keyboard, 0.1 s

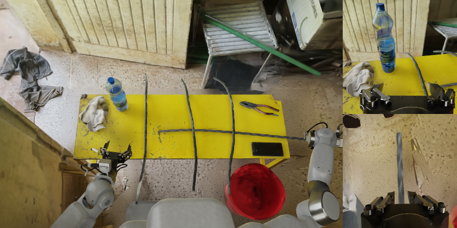R 750 1390 431, 29 91 29, -12 33 -94, 26. L -206 1187 351, 10 57 81, 99 0 -12, 88. Camera 1407, 2 92 38, 100 -2 0

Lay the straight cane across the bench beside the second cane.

R> a6 r12 s3
